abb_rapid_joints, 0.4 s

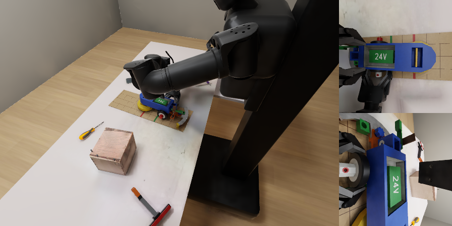R joints -16 -35 57 -72 -17 -14 40, 314 -46 37, 7 87 -49, 99 -11 -5, 73. L joints -75 23 -103 -97 159 19 75, 330 -5 172, -9 1 -100, -13 -99 0, 50. Camera 57 743 851, 21 -65 -73, -95 -31 0
T_ROB_R: MoveAbsJ [-16.2,-35.4,56.9,-72.0,-17.4,-13.6,40.3], vmax, fine, tool0;
T_ROB_R: g_MoveTo 73.3;
T_ROB_L: MoveAbsJ [-75.4,22.8,-102.7,-96.6,159.0,19.1,74.7], vmax, fine, tool0;
T_ROB_L: g_MoveTo 49.5;

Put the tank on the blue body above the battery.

T_ROB_R: MoveAbsJ [-16.1,-35.7,56.9,-72.6,-17.4,-13.0,40.0], vmax, fine, tool0;
T_ROB_R: g_MoveTo 91.4;
T_ROB_L: g_MoveTo 49.7;
